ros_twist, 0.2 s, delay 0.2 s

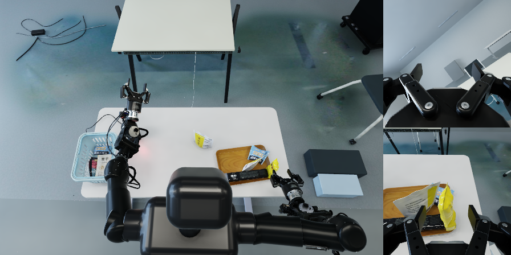R 296 -446 199, 85 5 -52, 6 -100 0, 71. L 684 287 402, 93 -7 36, 18 -78 -60, 87. Camera -92 -5 1313, 49 1 -87, 3 -100 0

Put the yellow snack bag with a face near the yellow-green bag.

right_twist: {linear: {x: 0.024, y: 0.004, z: -0.032}, angular: {x: 0.00, y: 0.00, z: 0.02}}
right_gripper: {position: 0.071}
left_twist: {linear: {x: 0.000, y: 0.000, z: 0.000}, angular: {x: 0.00, y: 0.00, z: 0.00}}
left_gripper: {position: 0.087}
